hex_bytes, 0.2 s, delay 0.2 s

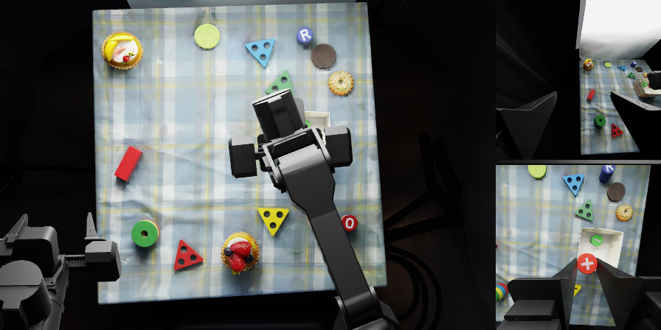R 61 1249 95, -3 97 22, 99 1 11, 23. L -268 1073 -25, -2 66 75, 100 0 2, 86. Camera 1353, 0 100 5, 100 0 0

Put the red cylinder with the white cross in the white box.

80783B8167D87F5828D0C800800800800800800000
